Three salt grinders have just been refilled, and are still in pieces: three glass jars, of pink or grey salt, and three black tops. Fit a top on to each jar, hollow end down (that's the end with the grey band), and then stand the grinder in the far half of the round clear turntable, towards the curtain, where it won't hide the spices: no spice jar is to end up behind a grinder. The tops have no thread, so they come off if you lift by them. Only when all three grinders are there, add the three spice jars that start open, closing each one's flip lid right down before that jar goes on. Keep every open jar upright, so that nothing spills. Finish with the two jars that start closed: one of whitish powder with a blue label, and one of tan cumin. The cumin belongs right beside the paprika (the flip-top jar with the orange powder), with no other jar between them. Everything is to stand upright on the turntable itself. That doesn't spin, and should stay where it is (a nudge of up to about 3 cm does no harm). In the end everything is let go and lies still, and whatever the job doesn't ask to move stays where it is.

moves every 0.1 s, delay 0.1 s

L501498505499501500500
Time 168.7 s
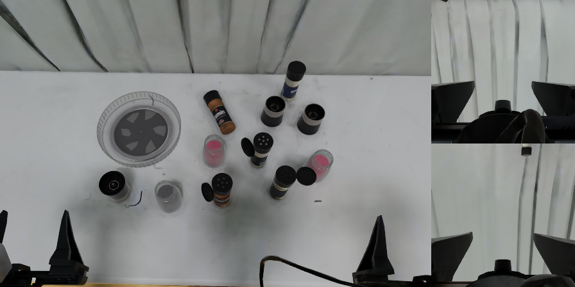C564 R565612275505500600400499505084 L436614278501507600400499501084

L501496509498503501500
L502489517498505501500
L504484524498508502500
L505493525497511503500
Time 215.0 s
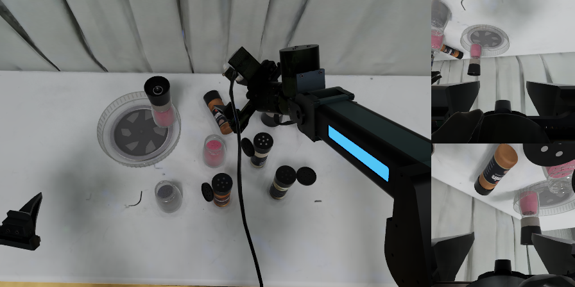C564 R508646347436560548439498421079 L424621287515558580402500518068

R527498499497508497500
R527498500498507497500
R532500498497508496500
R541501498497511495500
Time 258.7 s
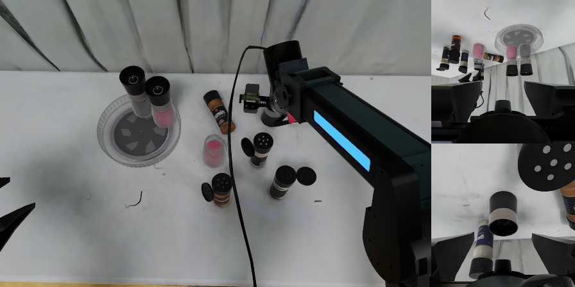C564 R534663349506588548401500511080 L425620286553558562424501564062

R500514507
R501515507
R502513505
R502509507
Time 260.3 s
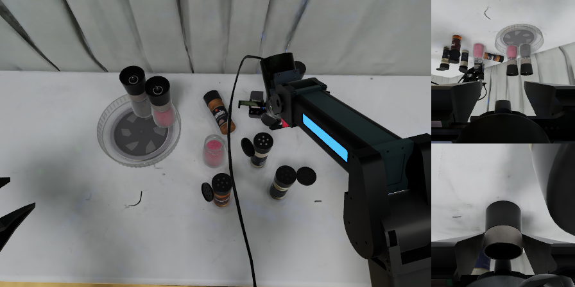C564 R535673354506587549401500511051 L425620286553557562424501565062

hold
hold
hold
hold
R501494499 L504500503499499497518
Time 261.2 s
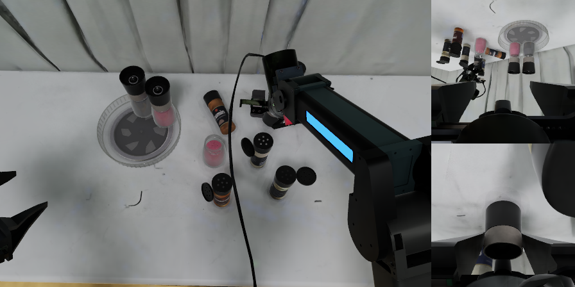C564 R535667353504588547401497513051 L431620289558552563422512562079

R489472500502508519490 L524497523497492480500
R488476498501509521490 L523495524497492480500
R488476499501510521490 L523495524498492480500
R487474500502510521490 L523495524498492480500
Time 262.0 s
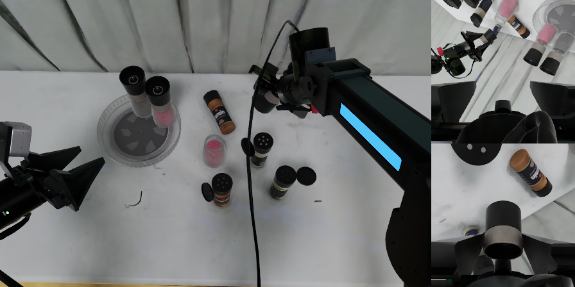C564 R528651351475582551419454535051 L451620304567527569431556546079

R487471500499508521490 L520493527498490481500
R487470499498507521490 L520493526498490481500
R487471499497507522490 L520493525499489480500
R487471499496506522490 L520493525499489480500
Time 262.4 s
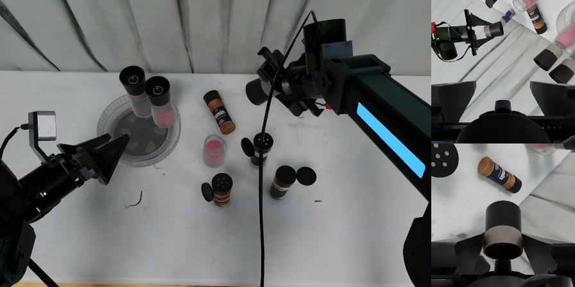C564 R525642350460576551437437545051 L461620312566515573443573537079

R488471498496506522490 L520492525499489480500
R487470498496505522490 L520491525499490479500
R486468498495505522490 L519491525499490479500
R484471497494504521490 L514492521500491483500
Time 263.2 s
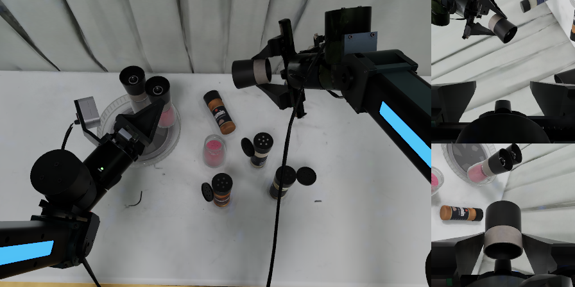C564 R515627347434558547481426565051 L474619324557498582467591525079

R475485491491500521490 L497498502501497499500
R471487490490499520490 L497498502
R470488489489498520490 L497498502
R470489489489497519490 L498498502
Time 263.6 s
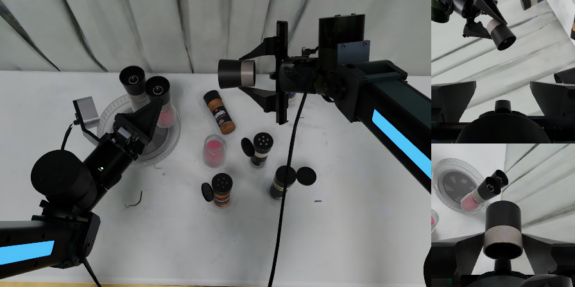C564 R507624344422547541499433575051 L473618324556497583467591525079

R470492488488497519490
R470492488487496518490
R470491488486495518490
R470491487486494517490
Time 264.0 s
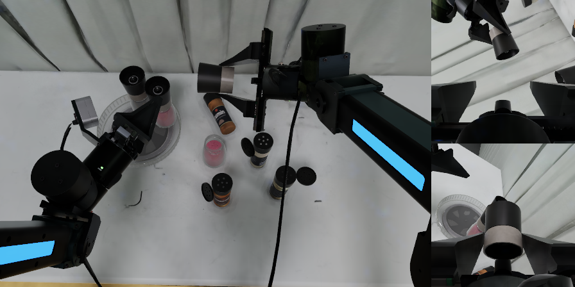C564 R497624340412536532510448585051 L473618324555497583467591525079

R473492487486493515490
R480492490490494510490
R484492492492495508490
R485491493494496508490
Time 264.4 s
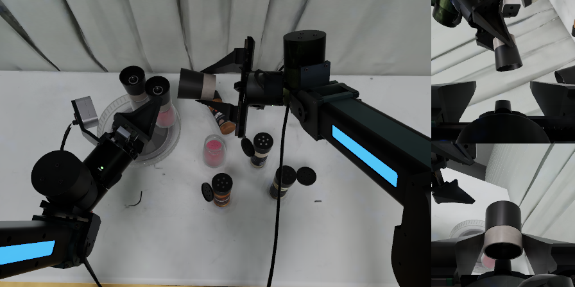C564 R489623337407528524512463592051 L473618324555497583467591525079

R485492492494495508490
R486493492494495507490
R489494493495496506490
R490494494496497506490
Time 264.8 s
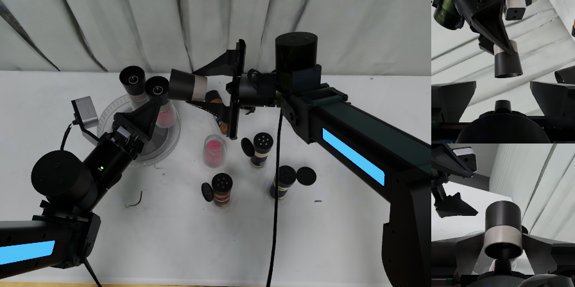C564 R485623335405523519512471595051 L473618324555497583467591525079

R490494494496496506490
R489495494496496505490
R491494494497496504490
R494493495499497503490
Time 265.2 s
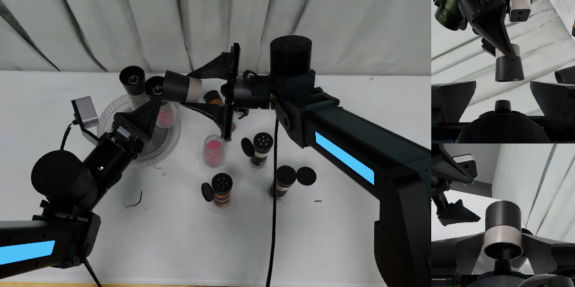C564 R483623334403519516512477596051 L473618324555497583467591525079

R496493496500497502490
R497495497
R497495497
R497495497
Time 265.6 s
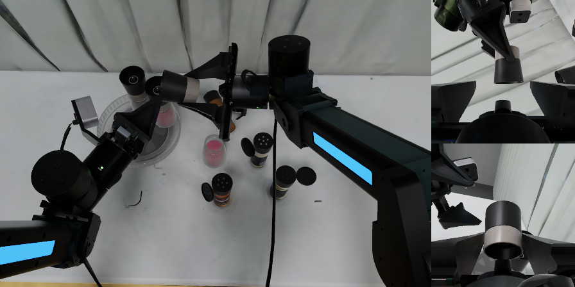C564 R482622334403518516512477597051 L473618324555497583467591525079

R497496497
R498497497
R498498498
hold
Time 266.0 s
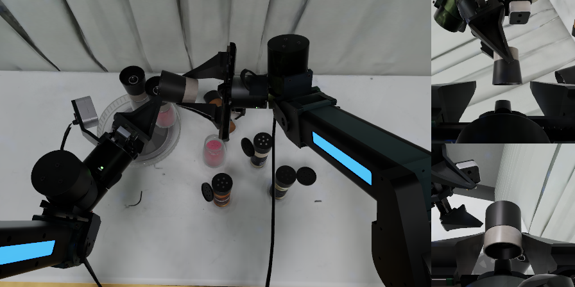C564 R482621333403518514510477597051 L473618324555497583467591525079

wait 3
L503501504500501499500
L505501509
L508500514500502498500
L510500515
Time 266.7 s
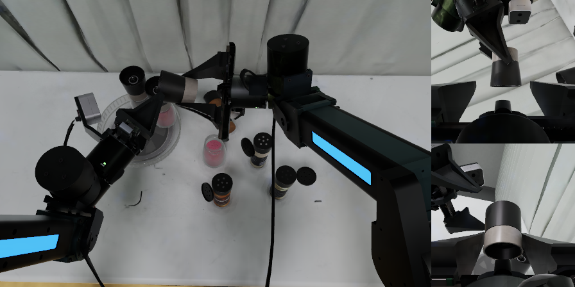C564 R482621333403517514510477597051 L475618328556495583469591526079

L509502512499501498500
L507503509
L506502508
L504501508
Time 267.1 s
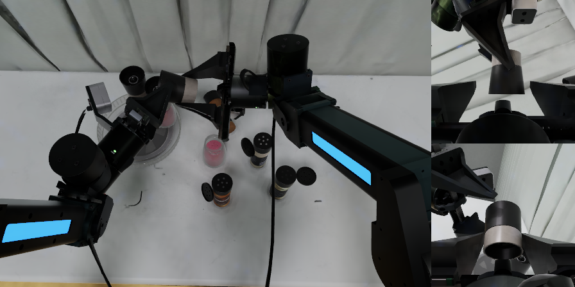C564 R482621333403517514510477597051 L478618332556494582471592526079

L504502507
L503502506
L504502506
L504502506
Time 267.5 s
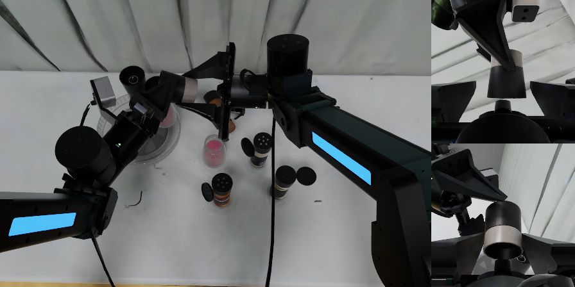C564 R482621333403517514510477597051 L479617334556494583471592526079

L503503504
L501503502499500500460
L500502501499500500460
L500502500499500500466
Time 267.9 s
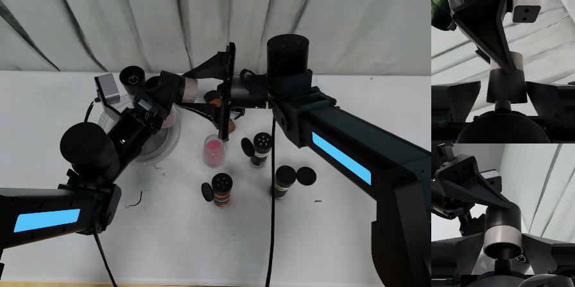C564 R482621333402517514509476597051 L480618336555495583470592525053

L501499500500501500480
L501499500500501500480
L501500499500501500480
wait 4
R500501501500501500520
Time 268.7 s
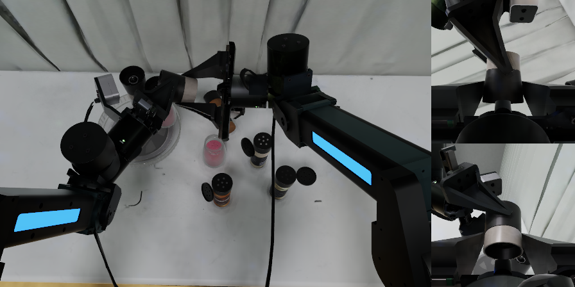C564 R482621333402517514510477597051 L480618336556496583470592525053

R501501501500501500520
R501500500500500500514
R500499500 L498499501
L498499501
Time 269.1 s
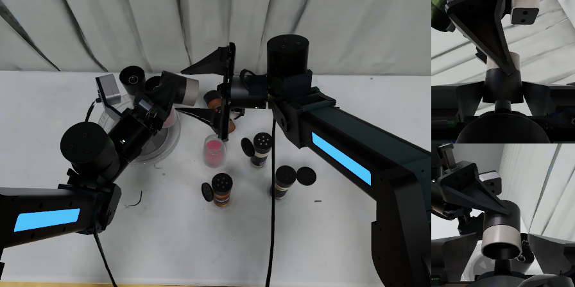C564 R482621333403517514510477597068 L480618335557496582471592525053

hold
hold
R506498499 L496499500
R512497498 L493498499
R524495496 L490498497501500501490
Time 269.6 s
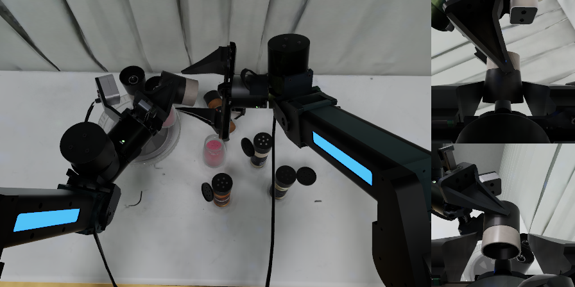C564 R483620333402517514510477597068 L479619335556496583470592524053

R532493494501500498500 L489497495502501502490
R536495489502499493500 L496501494506504507490
R536498484503497488500 L503505494510507511490
R521502486501497491500 L505505496508506509490
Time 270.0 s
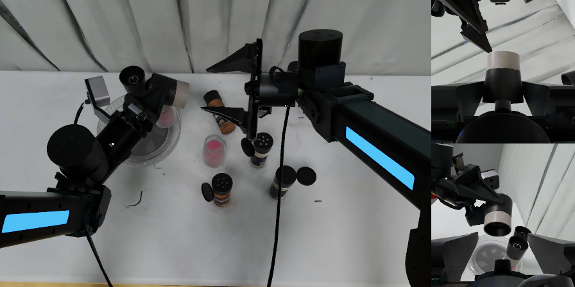C564 R496617330404524514508474596068 L477619333560495580466589531053

R521505483502497488500 L506508497508506510490
R526506481504497484500 L508509497511507512490
R523504486503498487500 L507509497509505509490
R525505485503498486500 L508509496510506510490
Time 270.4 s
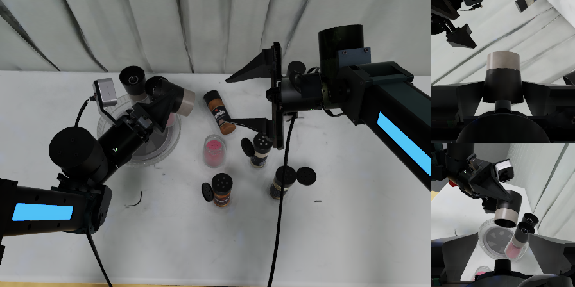C564 R505618325408538512501471596068 L479623332566495575459581542053

R528507481503497482500 L509509496512507512490
R524504485503497486500 L508508497509506510490
R525503484504497485500 L507509497509506510490
R529506481504497483500 L508511497511507512490
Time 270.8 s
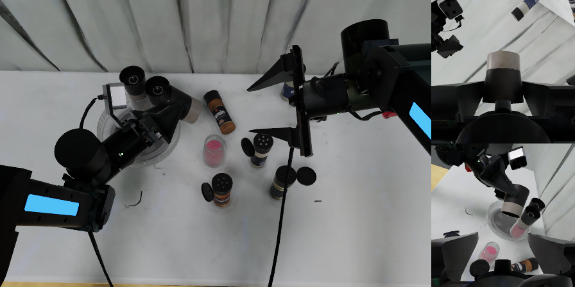C564 R513619319416553511492467594069 L482625331572494569454570554053

R524504484502498486500 L506510496508505510490
R526505484502497485500 L507511496509506510490
R530506481503497482500 L508513496510507512490
R525503485503498486500 L507511496508506510490
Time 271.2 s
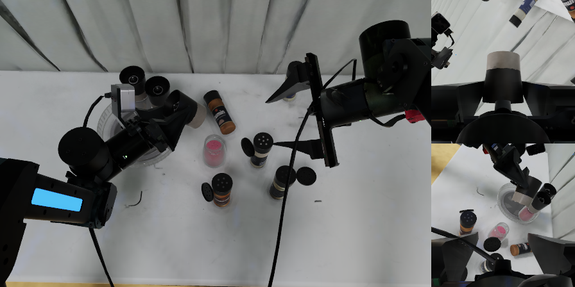C564 R524620313427568511483466592069 L485629330578496562450557566053

R525503484503497485500 L507512497508506510490
R530506481502497482500 L508515497510507512490
R526504484501498486500 L506513497507505510490
R527503484502498485500 L507513496507506510490
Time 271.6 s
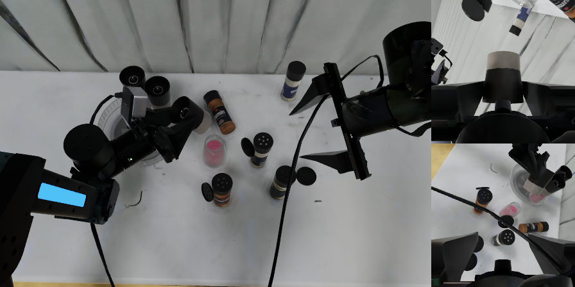C564 R533620308440579513474466591069 L487633328583500556449543575053

R531505481503497482500 L509515496509507512490
R525503484502497486500 L508513496507506510490
R527503484502497485500 L508514495507506510490
R531504481502497482500 L509516495509507512490
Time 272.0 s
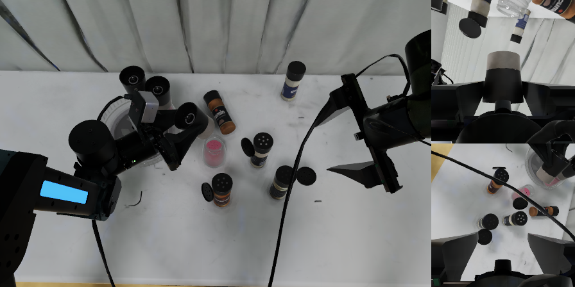C564 R541621302453587514466467588069 L490636327586504550451528582053

R527502485502498485500 L507514496507506510490
R527503485502497485500 L507515495507507510490
R532504481503497482500 L509516495509508512490
R527502485503498485500 L508514495507506510490
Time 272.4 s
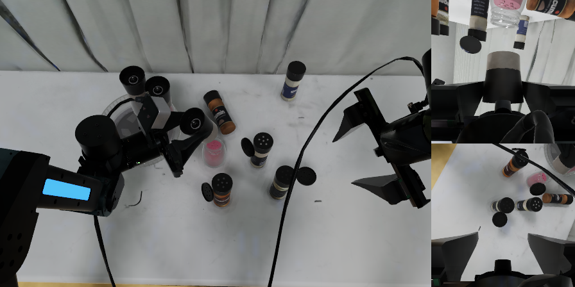C564 R552622296470594516457472586069 L492640326589510544455511589053

R528501487503498485500 L506512495505505507490
R530502485503497483500 L505509496504505506490
R527502486502498485500 L504508497503504505490
R524500489503498487500 L502506497500502503490
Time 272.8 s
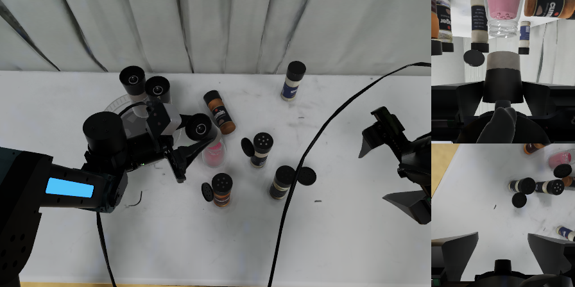C564 R561621291486597520451476584069 L494643325590515541459501591053

R523501489502498487500 L502504497
R522500490502498488500 L502502498
R518500492502498490500 L502501498
R515500493501499491500 L501502499
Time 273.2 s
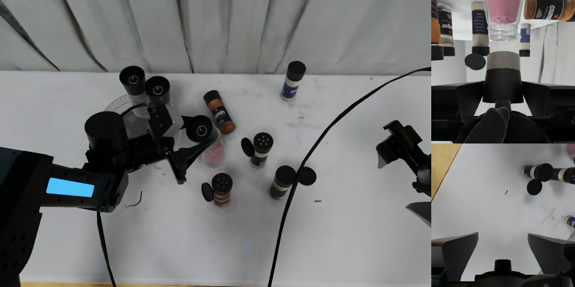C564 R567622287497597522446480582069 L494644325590516540459501591053

R513500494501499492500
R512500495501499493500
R512499495501499494500
R511499495501499494500
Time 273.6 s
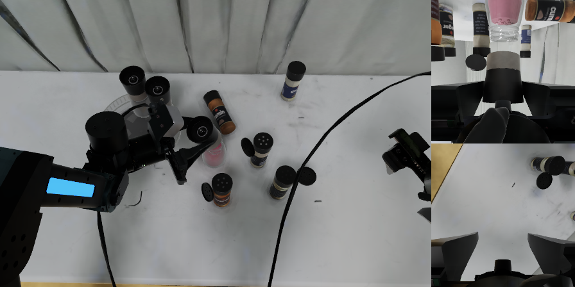C564 R570622285503597523444482581069 L494644325590516540460502591053

R511499495501500494500
R509499496500500495500
R507499498500500496500
R504500498
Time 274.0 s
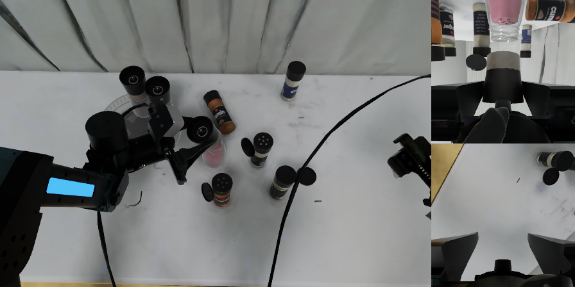C564 R572622284507597524443484580069 L494644325590516539460502592053

R504500498
R504499499
R504499499
R503499499
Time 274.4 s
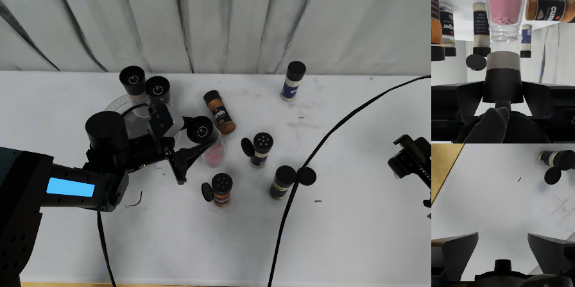C564 R573622284508597524443485580069 L494644325590516539460502592053

hold
hold
hold
hold
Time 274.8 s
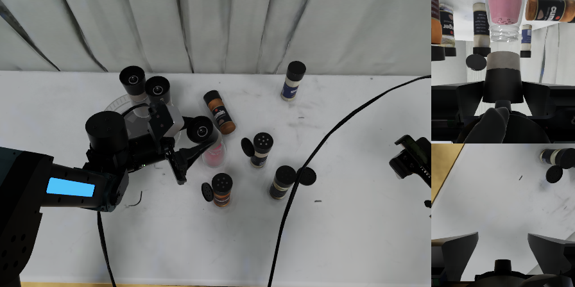C564 R573622284509597524442485580069 L494644325590516539460502592053

hold
L500502500
L500504500
L499508500501500501490
L499510500
L499511501
L499511501
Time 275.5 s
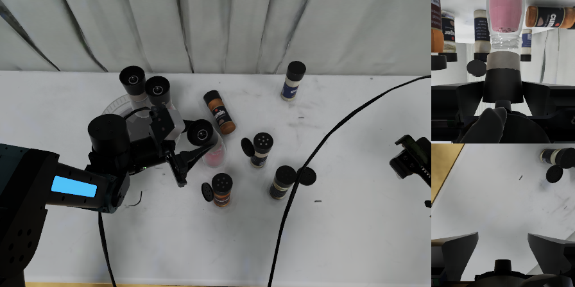C564 R573622284509597524442485580069 L494648325590517539460501592053

L500509501
L501507502
L503504503
L505502503
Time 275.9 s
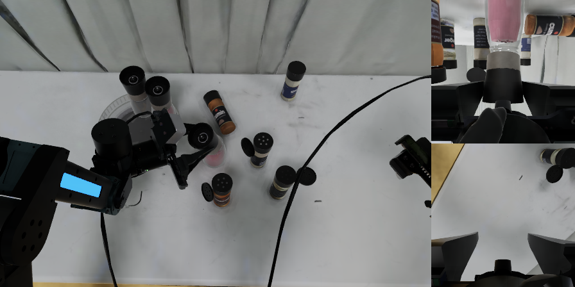C564 R573622284509597524442485580069 L494651325591517539460501592053

L506502504499499503490
L506502505497498506490
L506503504495498511490
L507504504493498515490
